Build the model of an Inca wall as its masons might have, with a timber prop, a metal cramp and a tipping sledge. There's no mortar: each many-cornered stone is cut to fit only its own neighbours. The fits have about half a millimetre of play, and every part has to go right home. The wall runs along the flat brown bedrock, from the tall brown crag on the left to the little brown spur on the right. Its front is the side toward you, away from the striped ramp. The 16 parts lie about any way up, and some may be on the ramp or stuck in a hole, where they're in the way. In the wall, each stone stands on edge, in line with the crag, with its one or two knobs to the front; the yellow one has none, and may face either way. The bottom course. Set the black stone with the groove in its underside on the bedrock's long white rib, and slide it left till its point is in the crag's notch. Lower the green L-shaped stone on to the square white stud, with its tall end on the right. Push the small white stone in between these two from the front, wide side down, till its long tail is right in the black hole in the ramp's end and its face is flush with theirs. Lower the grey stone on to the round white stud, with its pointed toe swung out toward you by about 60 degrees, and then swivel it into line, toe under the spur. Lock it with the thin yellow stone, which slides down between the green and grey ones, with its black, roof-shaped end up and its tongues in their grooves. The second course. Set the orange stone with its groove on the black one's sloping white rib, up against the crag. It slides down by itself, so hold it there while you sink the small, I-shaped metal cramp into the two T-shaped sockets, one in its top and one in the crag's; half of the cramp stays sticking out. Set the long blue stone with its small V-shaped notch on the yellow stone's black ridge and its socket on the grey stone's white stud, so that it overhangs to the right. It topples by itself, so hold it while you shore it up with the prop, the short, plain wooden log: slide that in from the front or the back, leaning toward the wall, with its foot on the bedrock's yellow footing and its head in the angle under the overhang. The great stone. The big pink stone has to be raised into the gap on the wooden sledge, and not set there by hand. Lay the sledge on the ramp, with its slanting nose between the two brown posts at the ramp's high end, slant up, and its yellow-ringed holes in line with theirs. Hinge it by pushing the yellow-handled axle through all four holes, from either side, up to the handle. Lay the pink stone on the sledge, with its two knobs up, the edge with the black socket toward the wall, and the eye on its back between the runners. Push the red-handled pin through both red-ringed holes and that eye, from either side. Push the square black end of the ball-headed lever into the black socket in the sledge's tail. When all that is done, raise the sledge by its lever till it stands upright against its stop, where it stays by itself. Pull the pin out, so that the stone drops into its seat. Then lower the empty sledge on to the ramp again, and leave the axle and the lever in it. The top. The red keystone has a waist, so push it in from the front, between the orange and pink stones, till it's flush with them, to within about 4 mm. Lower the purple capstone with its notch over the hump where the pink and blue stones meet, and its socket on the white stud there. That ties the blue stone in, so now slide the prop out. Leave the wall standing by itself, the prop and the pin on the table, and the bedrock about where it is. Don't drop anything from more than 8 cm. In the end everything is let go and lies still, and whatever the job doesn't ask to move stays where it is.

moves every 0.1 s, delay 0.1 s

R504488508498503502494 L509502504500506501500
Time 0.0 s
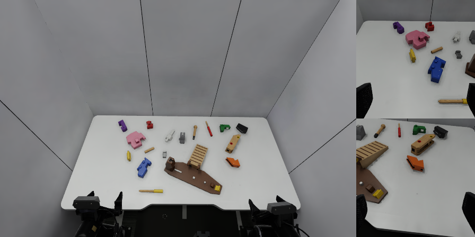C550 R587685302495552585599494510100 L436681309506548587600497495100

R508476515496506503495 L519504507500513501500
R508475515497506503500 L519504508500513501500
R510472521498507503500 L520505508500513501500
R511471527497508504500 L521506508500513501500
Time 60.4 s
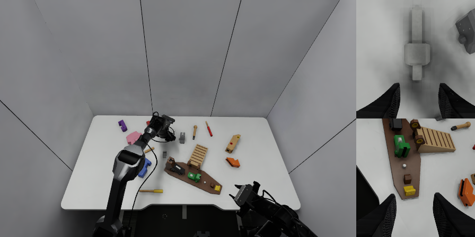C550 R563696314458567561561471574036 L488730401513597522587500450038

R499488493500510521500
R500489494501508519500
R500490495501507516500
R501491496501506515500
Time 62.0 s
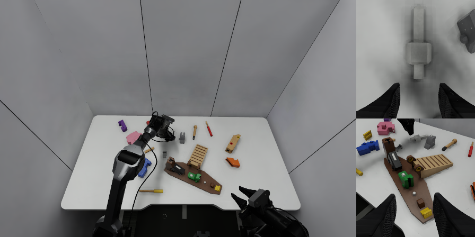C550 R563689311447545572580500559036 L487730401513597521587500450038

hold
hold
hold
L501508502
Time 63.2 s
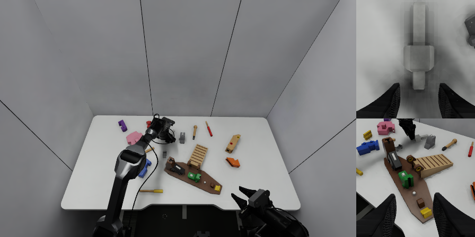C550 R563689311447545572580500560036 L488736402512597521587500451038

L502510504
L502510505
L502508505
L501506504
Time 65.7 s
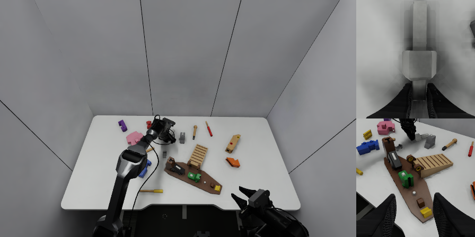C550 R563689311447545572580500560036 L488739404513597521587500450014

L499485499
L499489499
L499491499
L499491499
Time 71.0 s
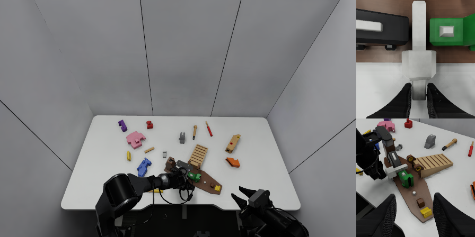C550 R563689311447545572580500560036 L509735335512596525590500457014

L497509497
L498505498
L500502499
hold
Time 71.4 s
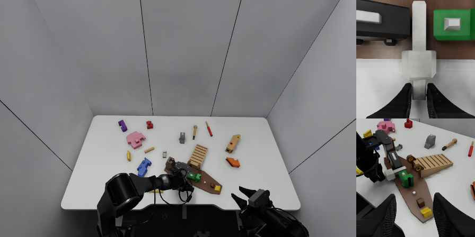C550 R563689311447545572580500560036 L508737334510597524590501457014

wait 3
L501500501
L502500501
L503500502
L504500503
L505500505
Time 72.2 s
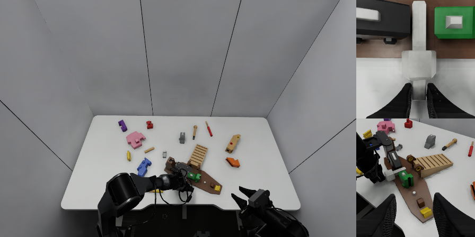C550 R563689311447545572580500560036 L508738334510597523590501457014

L505500507
L505500509
L505500511
L505500511
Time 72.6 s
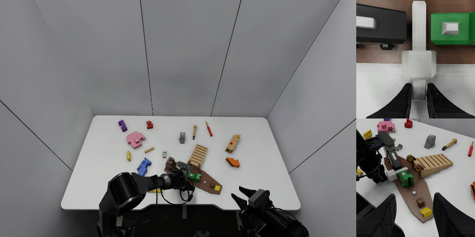C550 R563689311447545572580500560036 L509738335510597524590501457014

L504500511
L502500508
L503500508499500499490
L504500510
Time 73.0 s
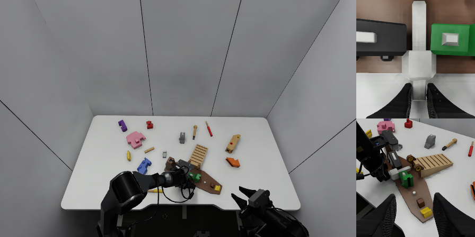C550 R563689311447545572580500560036 L510738338510597524590501457014

L504500510
L504500507
L502500504
L502500502
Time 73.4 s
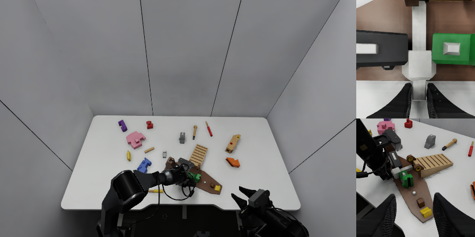C550 R563689311447545572580500560036 L511738340511597524590501456014

L502500502
L502500502
L501500502
hold
hold
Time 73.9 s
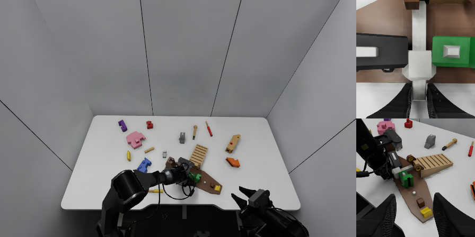C550 R563689311447545572580500560036 L511738340511597523590500457014

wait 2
L501500501
hold
L501500502
L500500502
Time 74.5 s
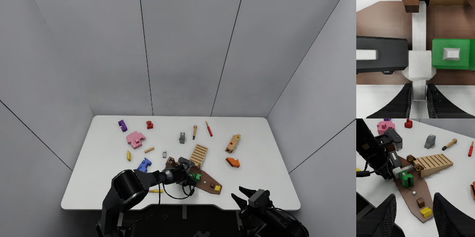C550 R563689311447545572580500560036 L512738341511597523590500457014

L501500502
L501500502
L501500503
L501500505
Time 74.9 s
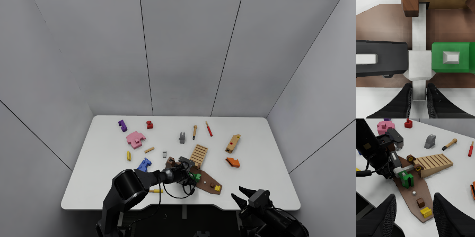C550 R563689311447545572580500560036 L512738341512597523590500457014

L502500506
L503500507
L502500505
L501500502
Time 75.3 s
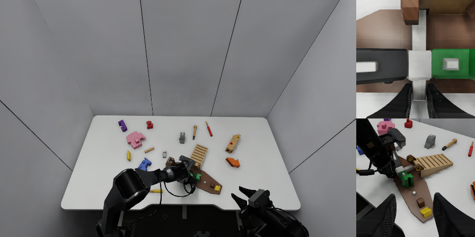C550 R563689311447545572580500560036 L513738343511597523590500457014

hold
hold
R500500500500500500518 L501500501500501500514
R500500500500500500518 L500500501500501500508
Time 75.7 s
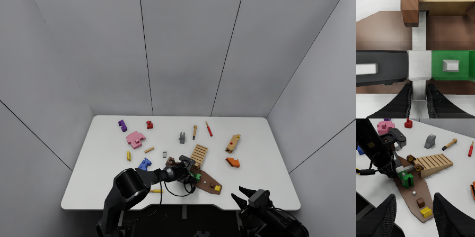C550 R563689311447545572580500560041 L513738343511597523590500456015

R500500500500500500509 L500500501500500500505
hold
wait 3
R498489511495504500500 L498485497
R497477522491507499500 L496472494
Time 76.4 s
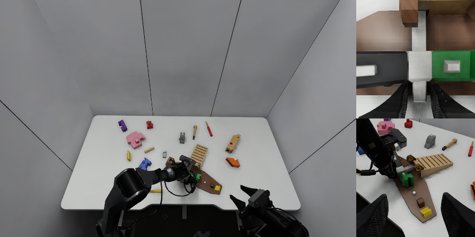C550 R563689311447546572580500559054 L513738343511597523590500456022

R492468538487510498500 L487455492502502496500
R488465549486512498500 L479444491503503493500
R486474549487512498500 L474448489504505492500
R486482546490511498500 L472457488504504493500
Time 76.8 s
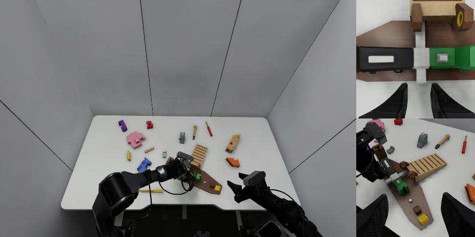C550 R560679323455556570586506550054 L510724342518595526589495455022

R486488542491510498500 L472465486504504494500
R490493528494507498500 L480478489502503497500
R489496528495506498500 L480479488503503497500
R486498532495507498500 L477477485504504496500
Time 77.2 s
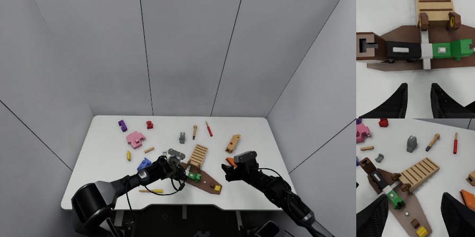C550 R556675335463563568591508541054 L504712340526592530587491451022

R483498539495508498500 L472472483505504494500
R487498528497506499500 L479480487504503496500
R487501528497506498500 L479482485505504496500
R484503531497506498500 L475482481506504495500
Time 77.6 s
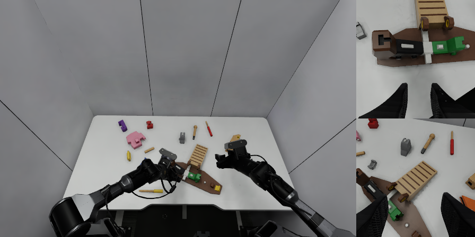C550 R551675346471568567594508533054 L497703336534587534584487448022

R481505538496507498500 L471478478507505494500
R486504528497506499500 L480484483505504495500
R486507527498506498500 L480487482507504495500
R483510529498506498500 L477489478508504495500
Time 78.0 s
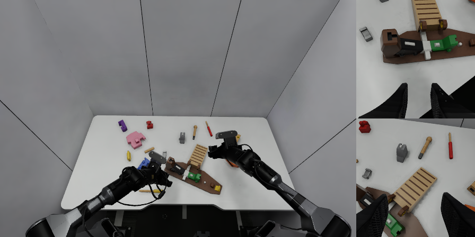C550 R547677356476571566596508527054 L490696332542582539581485444022

R480513535498507498500 L472487475510505494500
R486509526498505498500 L481490482508504495500
R486511525499505498500 L483494481508504496500
R484514527499506498500 L482497479509504495500
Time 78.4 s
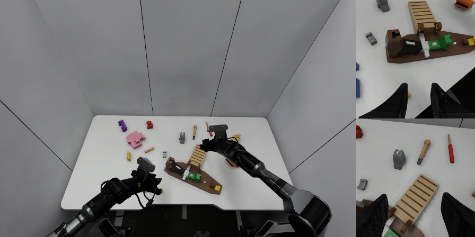C550 R541681366482573566598506520054 L482690325550574545577486438022

R480518532499507498500 L479497476511504495500
R486514524499505499500 L486498483509503496500
R486515523499505499500 L488500484509503496500
R484518525500506499500 L487502483511503496500
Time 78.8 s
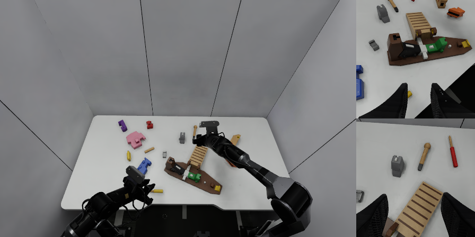C550 R535686375487574566599505514054 L476688319556564552574489434022

R480522529500507498500 L485504480513503496500
R486517520500505498500 L490503486509502497500
R487519519500505498500 L492505488510502497500
R486521522501505499500 L492506488512503497500
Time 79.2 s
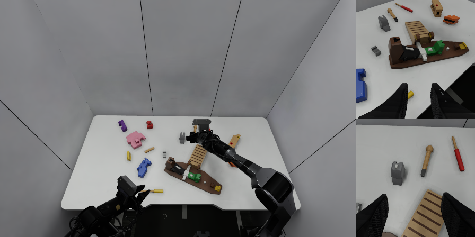C550 R530693382492575566600503508054 L472688314560555558572493431022

R482526525501506499500 L491508486514503497500
R487520518500505499500 L494506490510502498500
R487522517501505499500 L498504495505501499500
R486525519501505498500 L500503498
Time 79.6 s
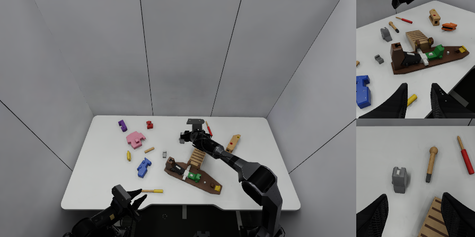C550 R525701389496575566600502503054 L470689311564545563571499429022

R484530522502506498500 L500504498
R489523515501504498500 L500504499
R490524513501504499500 L500505499
R489526515502505499500 L500504499
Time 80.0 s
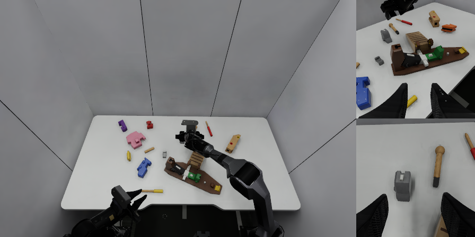C550 R520710395500574567600501499054 L470689310564544563570500429022

R488528516502505499500 L500502499
R490525512502504499500
R492521510502504499500
R494516508502503499500
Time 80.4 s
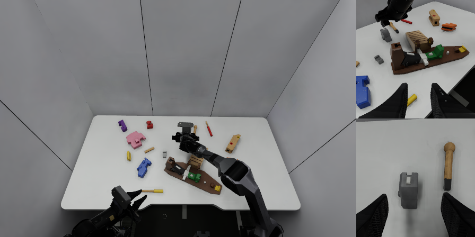C550 R516719399503573568600501496054 L469690310564544563570500429022

R496513507502503499500
R497511506
R498509505
R498508504
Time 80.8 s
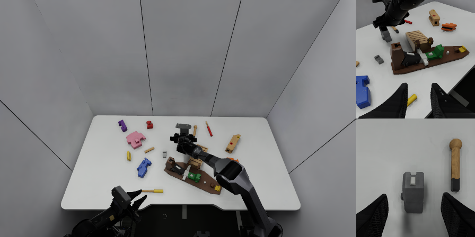C550 R514724401505572569600500493054 L469690310564544563570500429022

R498507504501502499500
R498507504
R498507504
R499505503
